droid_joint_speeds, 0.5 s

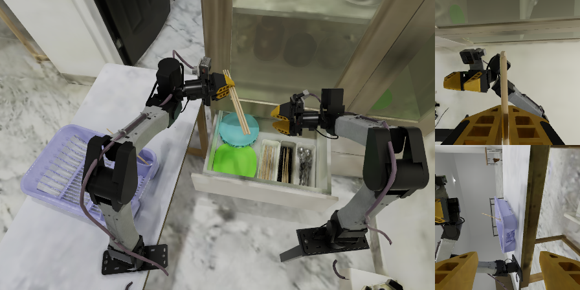R joints -5 101 54 -2 -72 42, 375 -179 142, 28 93 -23, -5 -22 -97, 58. L joints -23 113 85 23 62 -83, 422 -28 278, 9 -100 -5, -4 -5 100, 3. Camera -87 43 860, 47 -2 -88, -9 -100 -2

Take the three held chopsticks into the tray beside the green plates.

[0.03, -0.19, -0.08, 0.68, -0.20, 0.82, 0.30, -0.11, 0.19, 0.17, 0.10, -0.02, -0.16, 1.00]
